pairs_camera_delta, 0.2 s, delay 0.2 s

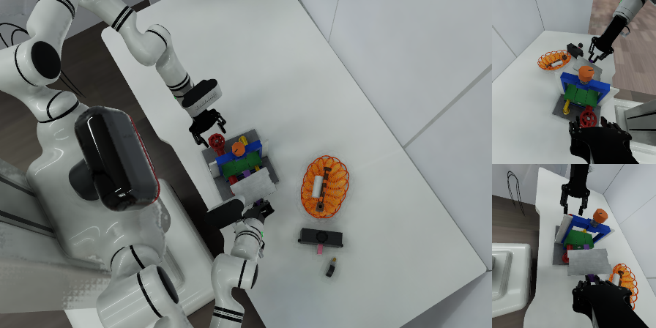R 35 107 1260, 15 -33 93, 85 -44 -29, 16. L -89 -77 1309, 36 59 73, -75 64 -15, 54. Camera 1347, -1 -27 -96

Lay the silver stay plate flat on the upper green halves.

R: position x=-6 y=-14 z=+1 rotation rx=+0.9 ry=+1.1 rz=-1.1 grip=-16 | L: position x=-2 y=-3 z=-3 rotation rx=+0.1 ry=+0.0 rz=+0.0 grip=+1
